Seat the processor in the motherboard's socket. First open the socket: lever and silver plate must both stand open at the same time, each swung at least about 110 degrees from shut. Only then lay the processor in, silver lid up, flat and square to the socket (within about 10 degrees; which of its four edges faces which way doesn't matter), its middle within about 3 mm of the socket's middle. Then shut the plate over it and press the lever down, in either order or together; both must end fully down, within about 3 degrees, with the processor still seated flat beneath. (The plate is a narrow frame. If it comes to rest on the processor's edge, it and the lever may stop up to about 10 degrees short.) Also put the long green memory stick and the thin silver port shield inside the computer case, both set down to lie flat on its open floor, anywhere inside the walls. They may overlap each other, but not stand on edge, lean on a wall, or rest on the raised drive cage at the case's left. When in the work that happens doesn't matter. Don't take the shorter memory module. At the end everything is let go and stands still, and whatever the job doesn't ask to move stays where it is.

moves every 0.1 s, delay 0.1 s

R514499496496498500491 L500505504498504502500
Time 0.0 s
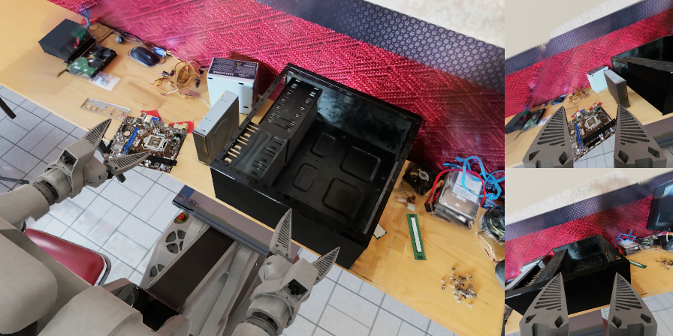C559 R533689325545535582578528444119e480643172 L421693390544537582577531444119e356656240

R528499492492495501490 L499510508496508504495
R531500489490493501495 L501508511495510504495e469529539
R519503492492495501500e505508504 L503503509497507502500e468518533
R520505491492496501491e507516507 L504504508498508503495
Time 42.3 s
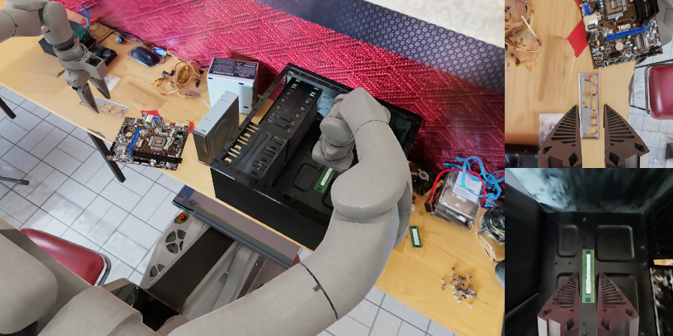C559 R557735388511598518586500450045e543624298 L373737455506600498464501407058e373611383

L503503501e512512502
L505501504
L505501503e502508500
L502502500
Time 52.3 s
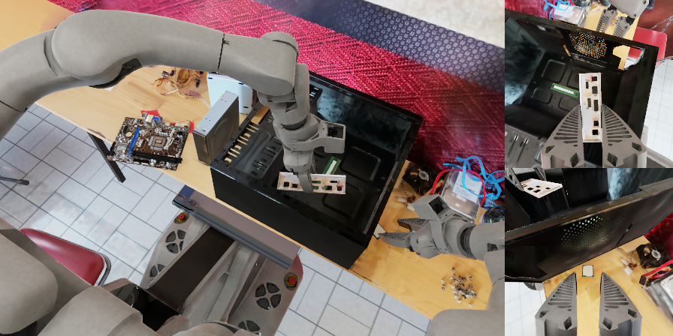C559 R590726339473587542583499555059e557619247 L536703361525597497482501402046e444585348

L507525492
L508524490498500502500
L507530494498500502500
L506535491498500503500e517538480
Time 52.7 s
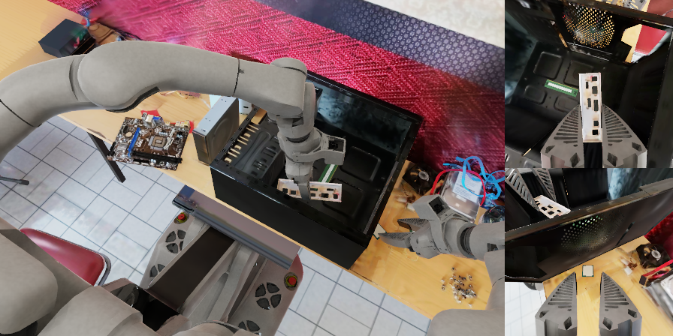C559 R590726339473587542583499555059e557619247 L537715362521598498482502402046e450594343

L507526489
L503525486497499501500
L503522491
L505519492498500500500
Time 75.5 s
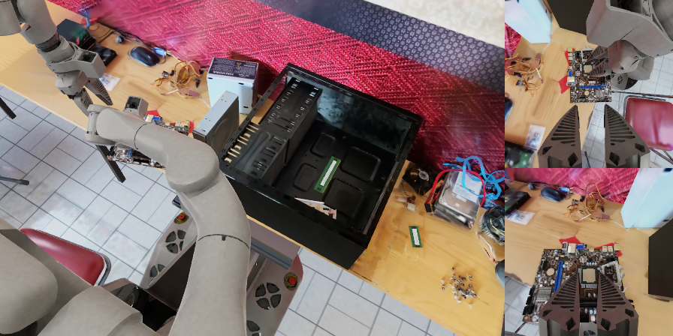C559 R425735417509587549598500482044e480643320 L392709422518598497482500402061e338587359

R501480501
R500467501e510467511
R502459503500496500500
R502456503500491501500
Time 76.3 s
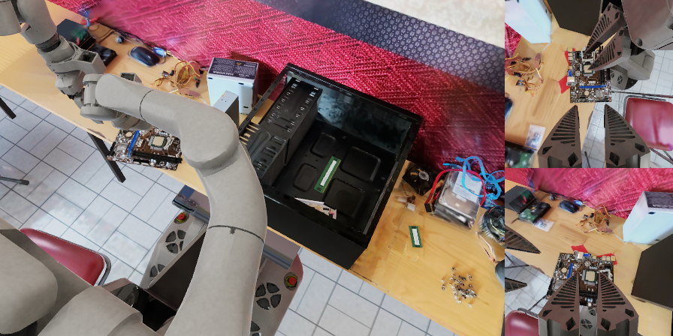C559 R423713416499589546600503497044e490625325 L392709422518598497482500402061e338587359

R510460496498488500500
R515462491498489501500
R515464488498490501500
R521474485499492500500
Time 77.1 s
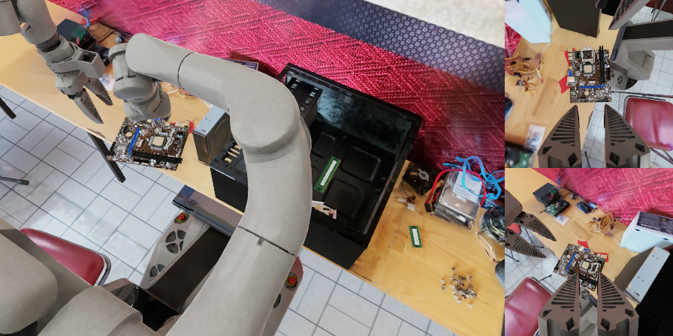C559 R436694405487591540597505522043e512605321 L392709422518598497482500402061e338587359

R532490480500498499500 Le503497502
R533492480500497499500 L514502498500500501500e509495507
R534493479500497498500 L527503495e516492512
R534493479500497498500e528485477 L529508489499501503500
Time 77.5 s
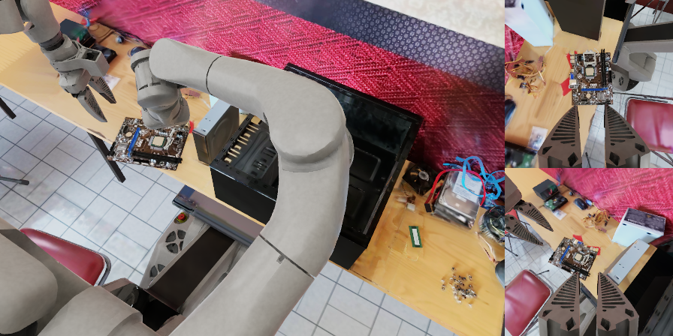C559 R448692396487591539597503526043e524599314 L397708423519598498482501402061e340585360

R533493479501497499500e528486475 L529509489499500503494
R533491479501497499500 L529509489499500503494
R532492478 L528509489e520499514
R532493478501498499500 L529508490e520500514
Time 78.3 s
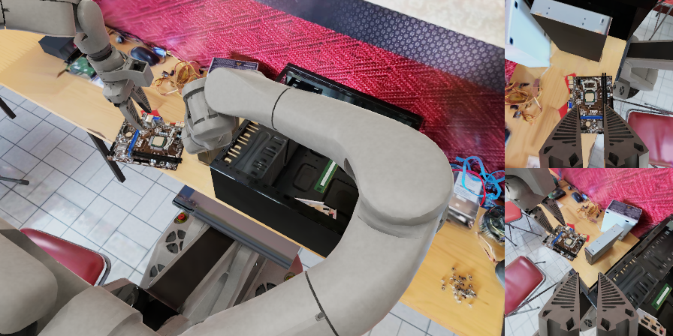C559 R471688379486590541595500533045e545595293 L423711417516599498483501402054e357581371

R526496475504499501506e524517458 L527507493
R518497483e515514471 L516506495
R513498486502501501509 L506504498e505505504
R513498487503500501509
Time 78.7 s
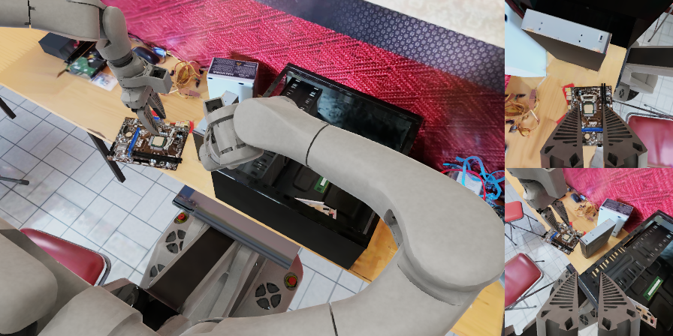C559 R480688370484588544594500534054e553600279 L433712414514599498482501402050e366580374

R512498487503500501505 L498502501
R510500488 L498501501
R508501490501500501500
R507500492502500501500
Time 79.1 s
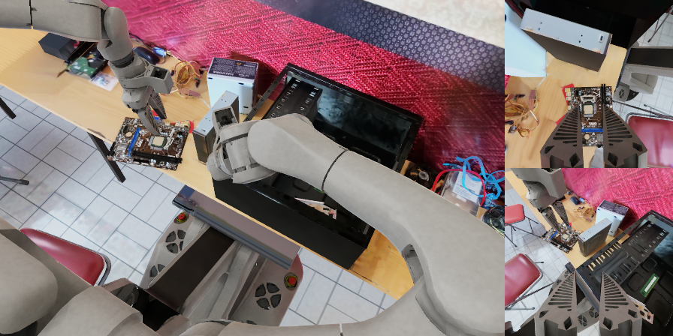C559 R484687366483586548594500534060e556603270 L433713414513599498482500402050e366581374

R505501492
R504501493
R504501494
R504500494501500500500
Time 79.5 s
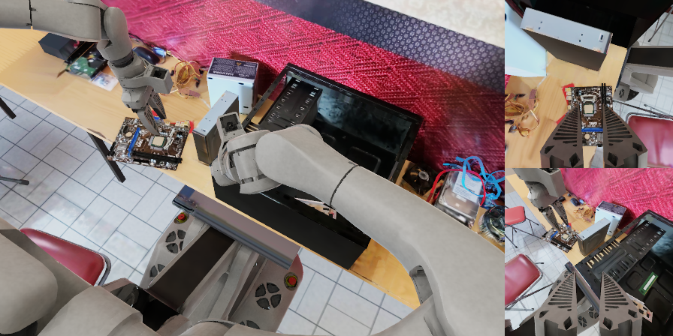C559 R486687364483585549594500533060e557605265 L432713414513599498482500402050e366581374

R504500494
R503500495
R502501497
R501501498
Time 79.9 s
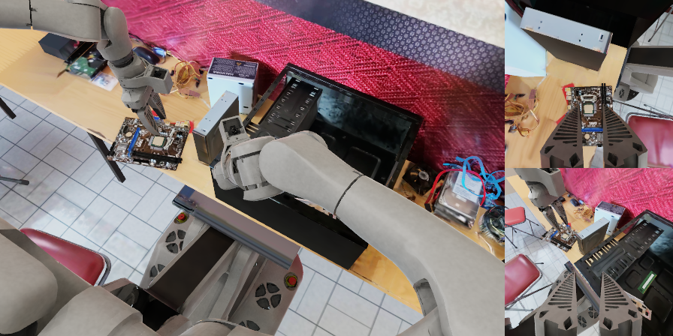C559 R487687363483585550594500533060e557606262 L432713414513599498482500402050e366581375

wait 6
L514506498500500500492
L528511496499500500492
L532517492
L519514494
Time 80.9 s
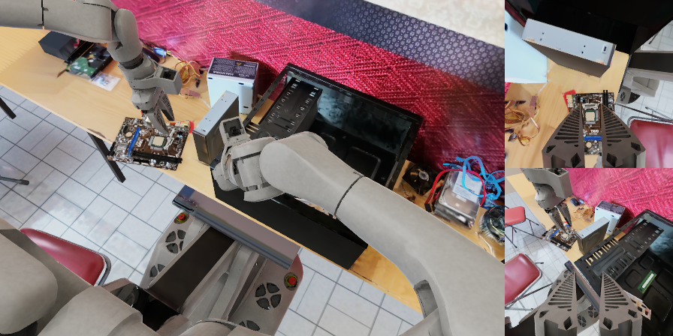C559 R487687362483585550594500533060e557606262 L440715414515599498482501402042e371582376

L509520494
L508527496
L505531495
L502530495e504521507
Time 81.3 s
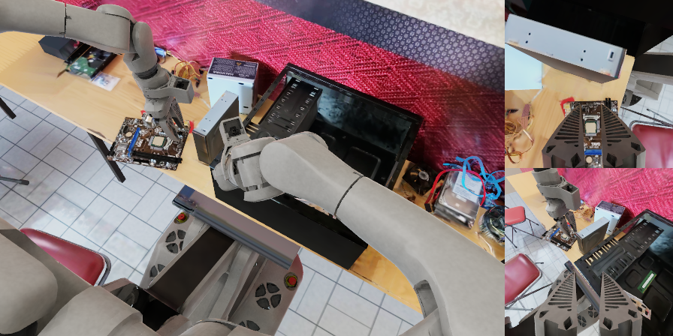C559 R487687362483585550594500533060e557606262 L445723413513599498482500402042e378586379

L494514498e493513503
L483502500
L481492501
L483489502
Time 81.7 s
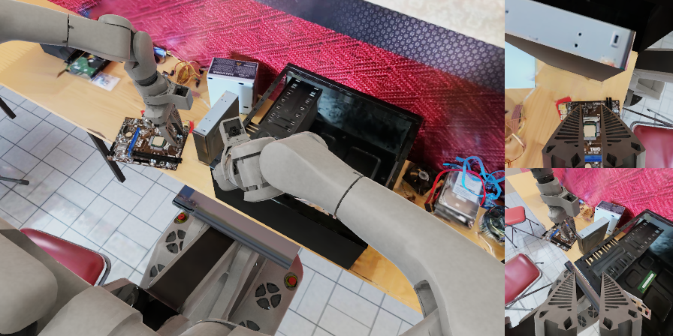C559 R487687362483585550594500533060e557606262 L443727413514599497482500402042e376590380

L487492503
L491495502
L494497501
L495498500
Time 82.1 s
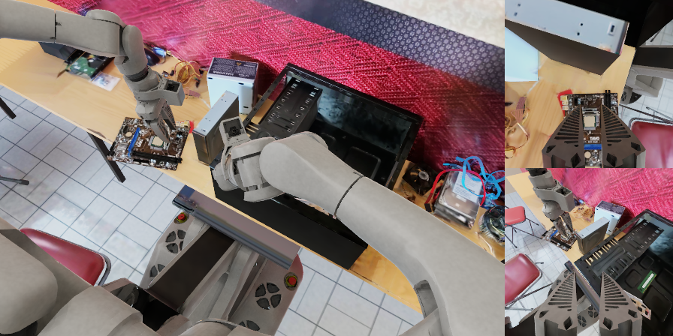C559 R487687362483585550594500533060e557606262 L438724414513599497482500402042e372588379

L495498500
L495498500
L496498500
L498499499
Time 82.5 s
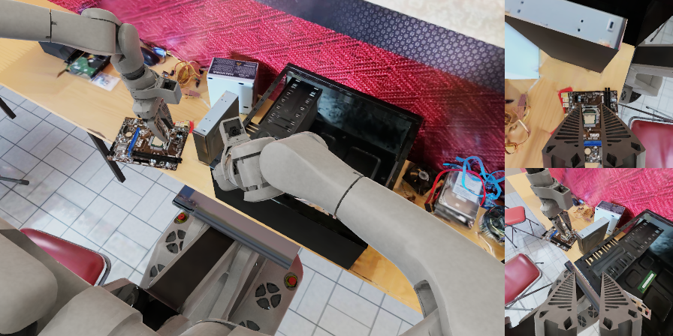C559 R487687362483585550594500533060e557606262 L436723415513599497482500402042e370588378

hold
hold
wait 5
L489501502
L479503503
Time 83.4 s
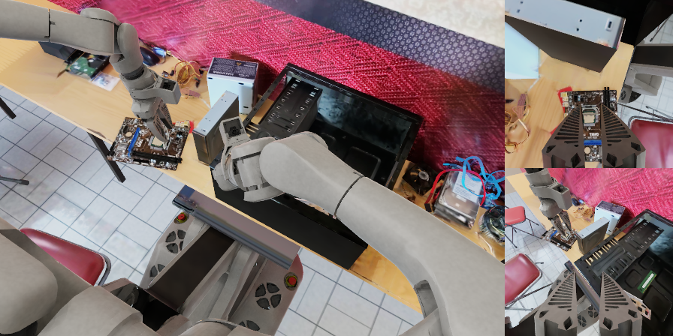C559 R487687362483585550594500533060e557606262 L435723414513599497482500402042e369588378

L476506504
L478508504
L481511504
L486512503
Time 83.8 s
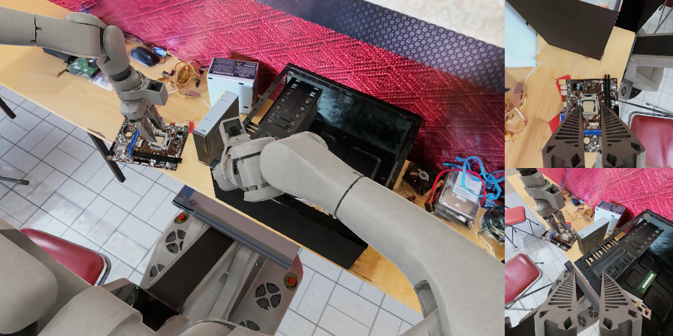C559 R487687362483585550594500533060e557606262 L426726416513599497482500402042e363590377

L489511502e490510499
L492511501e492509499
L493511499500500500500
L495510500
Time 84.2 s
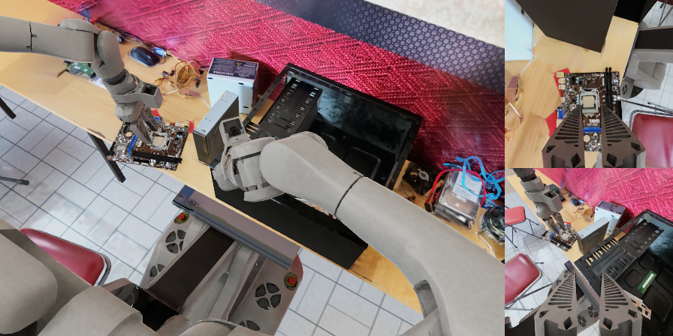C559 R487687362483585550594500533060e557606262 L422730417513599497482500402042e360593376

L497507501
L498506500
L498505501
L497506501
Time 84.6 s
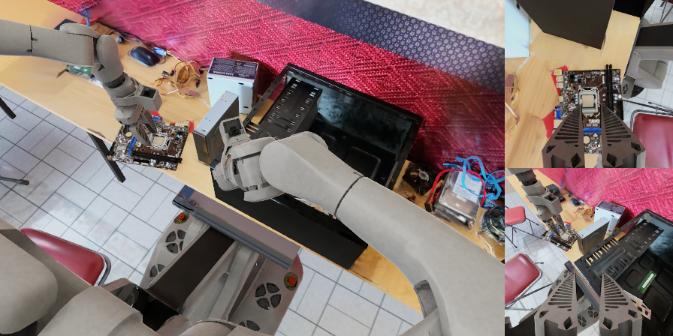C559 R487687362483585550594500533060e557606262 L421733417514599498481500402042e360594377

L497506501
L497506501
L498504501
L499503501
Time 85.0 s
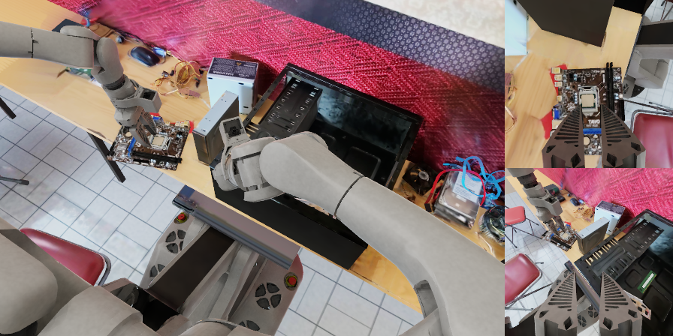C559 R487687362483585550594500533060e557606262 L420735417514599497481500402042e360595377

hold
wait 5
L500501501
hold
L500501501
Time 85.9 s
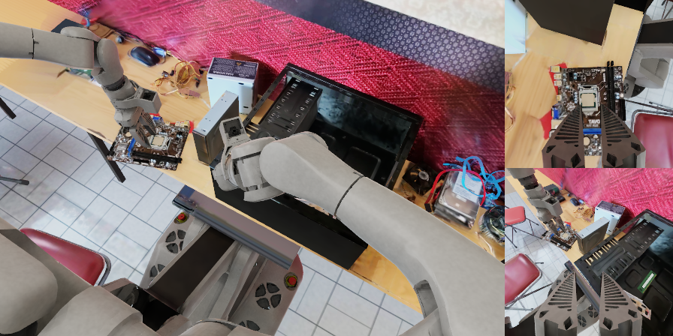C559 R487687362483585550594500533060e557606262 L420736417513599498482500402042e360595377

L501501501
L501502500
L500500500
L500500500
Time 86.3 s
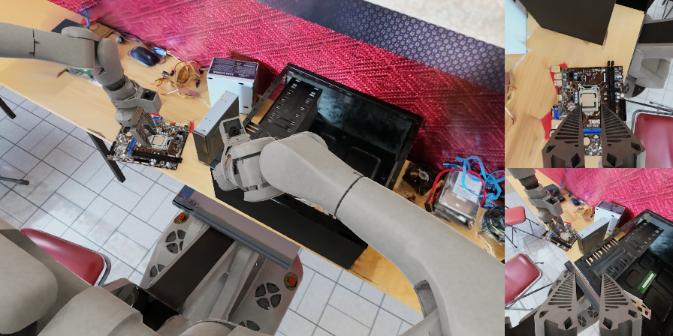C559 R487687362483585550594500533060e557606262 L420736417513599498481500402042e361595377

L500499500
L500498499
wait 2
L498500498
L498500498
L499501499
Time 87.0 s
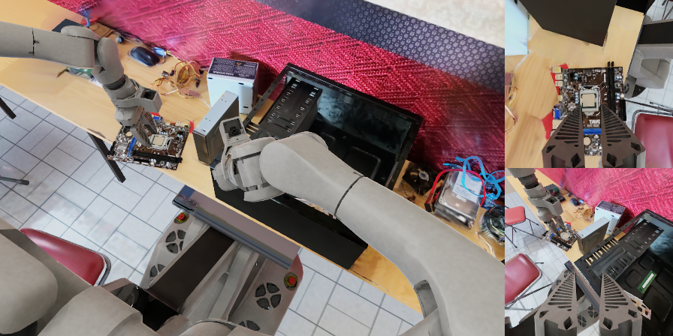C559 R487687362483585550594500533060e557606262 L420735418514599498481500402042e360595377

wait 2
L498488500
L498476500
L491461504499500493528
L483454506498500488528
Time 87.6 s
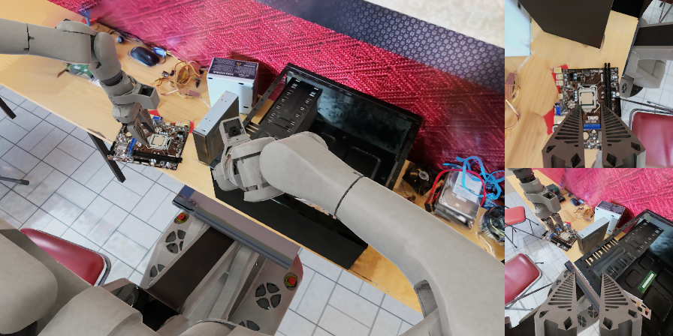C559 R487687362483585550594500533060e557606262 L419730417514599496481499402047e357593375

L492468507500499490516
L502485506501499495500
L502497501
hold
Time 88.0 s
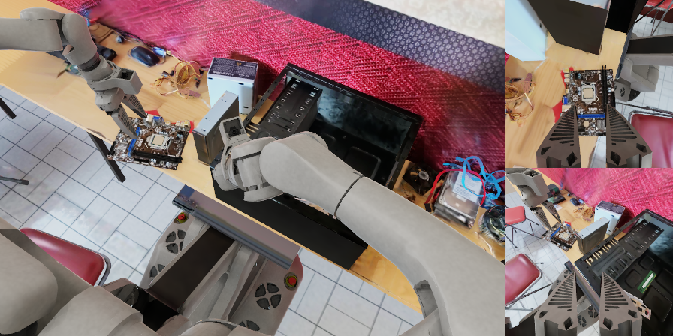C559 R487687362483585550594500533060e557606262 L415720418523597495482500402068e346593368

hold
hold
hold
hold
hold
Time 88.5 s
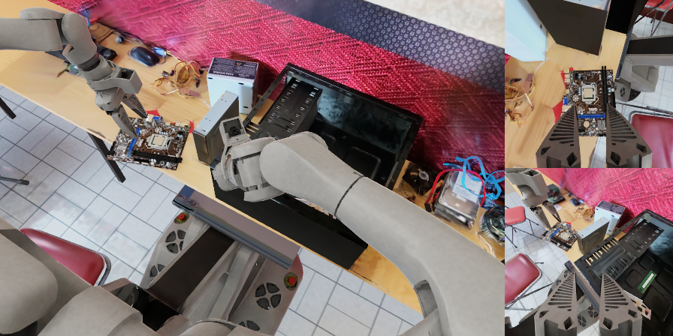C559 R487687362483585550594500533060e557606262 L415720418524597495482500402068e346593368

hold
hold
hold
hold
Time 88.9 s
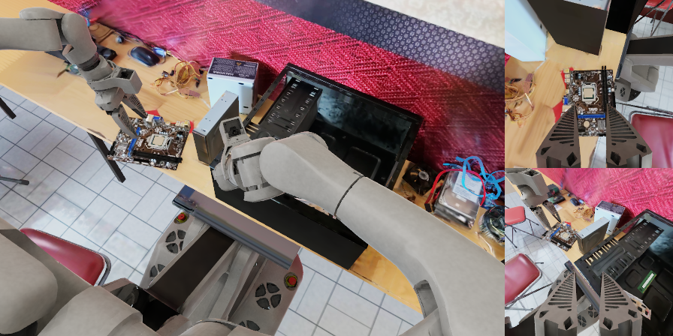C559 R487687362483585550594500533060e557606262 L415720418524597495482500402068e346593368

hold
hold
hold
hold
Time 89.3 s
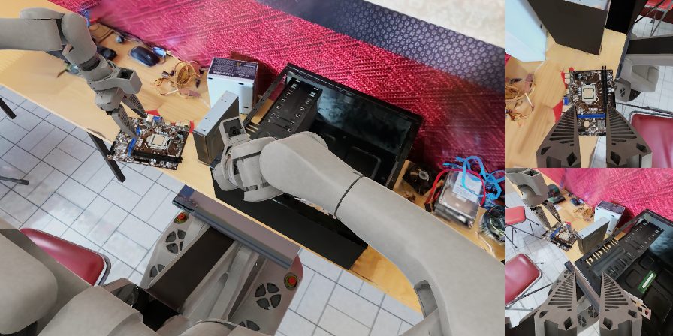C559 R487687362483585550594500533060e557606262 L415720418524597495482500402068e346593368

done
